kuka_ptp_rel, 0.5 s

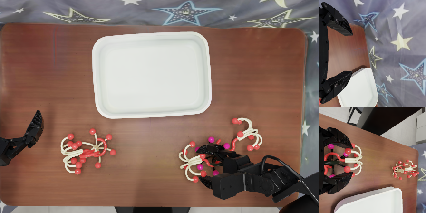R joints 46 -45 12 -126 28 8 51, 80 -145 89, -6 55 -83, 99 10 -1, 73. L joints 55 12 26 -133 14 21 -26, 265 336 199, 79 -22 -58, -26 -97 1, 105. Camera 281 -3 867, -4 -2 -100, 0 -100 2

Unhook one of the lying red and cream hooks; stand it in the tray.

R: PTP_REL {A1 2.28, A2 -1.86, A3 0.27, A4 -13.34, A5 7.44, A6 13.32, A7 8.32}
R: GRIP(31.2)
